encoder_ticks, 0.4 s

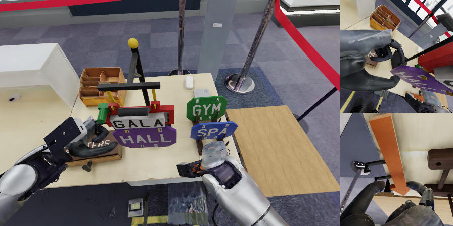R joints -26 -2 36 -72 72 54 33, 399 -196 35, -17 -50 -85, 98 -13 -13, 39, tips 72 93 129, 61 142 130, 38 110 68, 21 117 74, -1 120 70. L joints -35 33 -51 -91 22 3 3, 434 126 247, -2 -93 -37, -100 1 2, 35, tips 55 -98 135, 43 -146 137, 17 -115 74, -1 -124 83, -22 -128 77. Camera 227 -36 638, 58 0 -82, -4 -100 -3
1751,2022,2459,1230,2871,2661,2421,39,72,93,129,61,142,130,38,110,68,21,117,74,-1,120,70,1653,2423,1467,1016,2298,2083,2077,35,55,-98,135,43,-146,137,17,-115,74,-1,-124,83,-22,-128,77

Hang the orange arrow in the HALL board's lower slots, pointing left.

1751,2022,2459,1230,2871,2661,2421,43,72,94,129,61,142,130,38,110,68,21,117,74,-1,120,70,1655,2439,1474,1008,2308,2076,2074,40,55,-99,135,43,-146,137,17,-115,74,-1,-124,83,-22,-128,77
